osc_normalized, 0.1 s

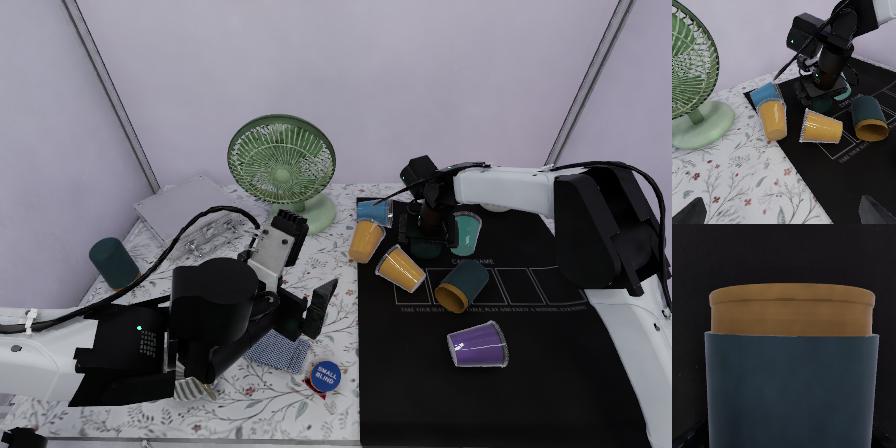R 499 -184 25, 36 -4 -93, -14 -99 -1, 81. L 240 60 223, 83 -48 -29, -51 -86 -6, 89. Camera -74 2 598, 74 3 -67, 2 -100 -2

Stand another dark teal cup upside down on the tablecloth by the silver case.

[0.001, -0.002, 0.002, 0.000, 0.000, 0.000, -0.71, 0.000, 0.000, 0.000, 0.000, 0.000, 0.000, -0.88]
